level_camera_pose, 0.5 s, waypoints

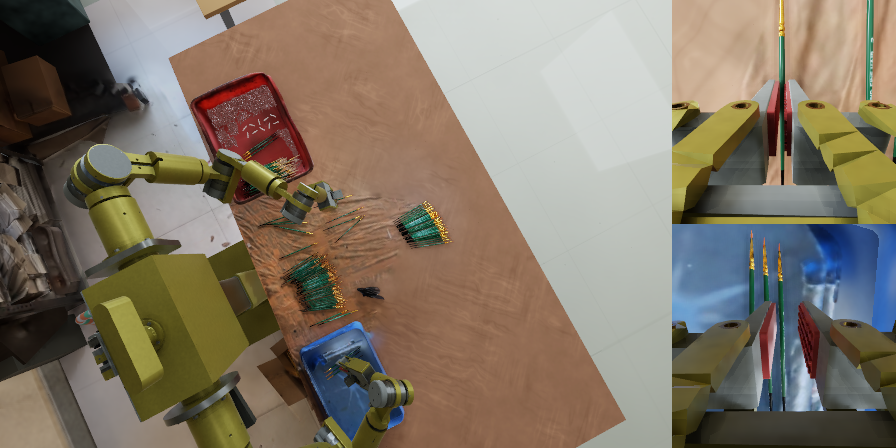R 21 1241 -405, -46 88 -8, -54 -21 81, 16. L -7 1269 190, 20 98 7, 31 0 -95, 4. Camera 1287, 0 100 8, 100 0 0
R505810149454588492446479581016 L498817298520598507531500405004

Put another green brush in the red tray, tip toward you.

R505801150454588492444478580018 L497807298520598507528501404000
